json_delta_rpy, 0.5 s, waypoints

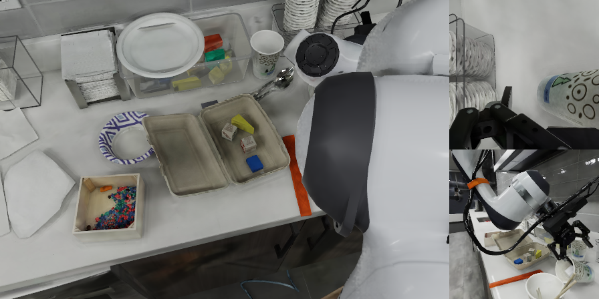R 516 -378 110, 34 -55 -76, -77 30 -56, 88. Camera 86 132 802, 45 -22 -86, -45 -89 0

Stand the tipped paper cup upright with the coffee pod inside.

{"arm": {"position": {"x": 61.3, "y": -27.5, "z": 24.7}, "rotation": {"roll": -0.4, "pitch": 1.1, "yaw": 0.3}, "grip": 0.99}}
